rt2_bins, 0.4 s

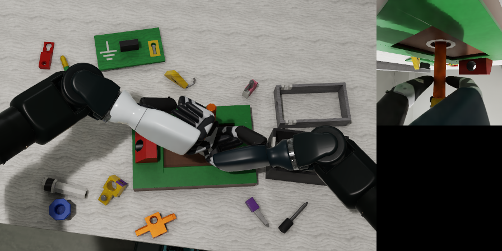R 498 1 90, 49 74 -46, -84 54 -2, 16, tips -7 75 199, 0 110 196, -12 80 139, -35 88 135, -57 99 133. L 499 -1 192, 62 -62 -48, -71 -70 -1, 16, tips -15 90 186, -7 160 172, 5 111 123, 28 117 119, 51 127 115. Camera 196 -3 1006, 33 5 -94, 14 -99 0

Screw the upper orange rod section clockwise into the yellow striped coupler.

0 128 128 128 128 128 128 255 128 128 128 128 128 128 128 128 128 128 128 128 128 128 128 128 128 128 128 128 128 158 127 122 126 128 131 128 128 128 128 128 128 128 128 128 128
